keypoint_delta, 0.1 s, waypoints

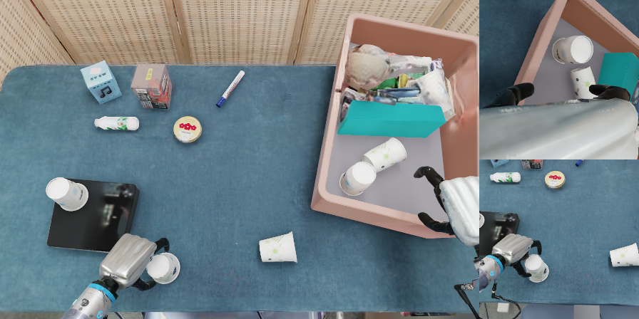R 346 595 156, -28 89 37, -17 -42 89, 67, tips -1 88 128, -10 143 143, -21 77 98, -34 85 78, -49 82 69. L -176 784 43, 35 93 -12, 33 0 95, 67, tips -11 83 131, 0 139 143, 12 80 93, 28 85 80, 45 83 72. Camera 855, 1 93 36, 100 -1 0

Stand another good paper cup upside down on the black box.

R500500500501503493499497507t500501499i500499500m500500500 L500500500503499508499499492t500500500i500500500
